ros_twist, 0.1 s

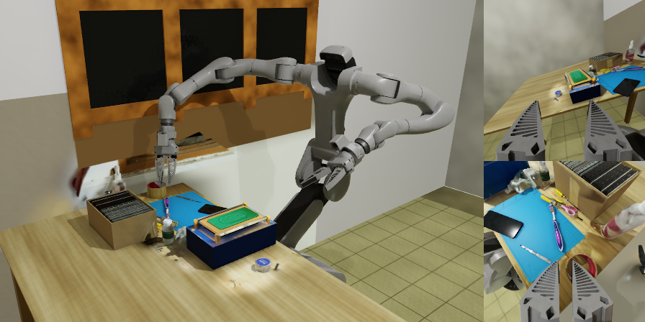R 346 -384 70, 26 27 -93, 73 -69 0, 32. L 110 247 189, 93 -3 -37, -14 -95 -28, 119. Base. Camera 1238 1176 808, -61 -72 -34, -76 65 0

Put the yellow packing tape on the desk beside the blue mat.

right_twist: {linear: {x: -0.032, y: 0.047, z: 0.132}, angular: {x: 0.01, y: -0.03, z: 0.00}}
right_gripper: {position: 0.032}
left_twist: {linear: {x: 0.000, y: 0.000, z: 0.000}, angular: {x: 0.00, y: 0.00, z: 0.00}}
left_gripper: {position: 0.119}
cmd_vel: {linear: {x: 0.000, y: 0.000}, angular: {z: 0.00}}
